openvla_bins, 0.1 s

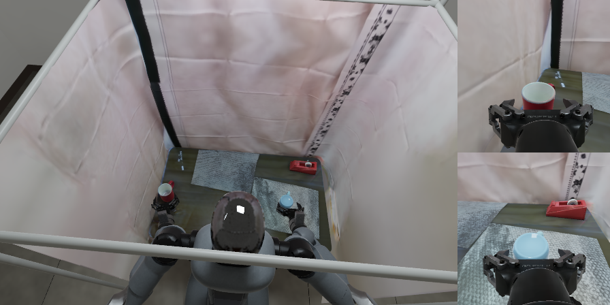R 329 279 1424, -1 -38 92, 100 2 2, 102. L -355 235 1416, -22 -54 81, 97 -19 14, 101. Camera 1431, 2 -53 -85

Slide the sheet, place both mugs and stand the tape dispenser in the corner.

129 123 125 127 128 133 226 127 128 134 128 128 128 255
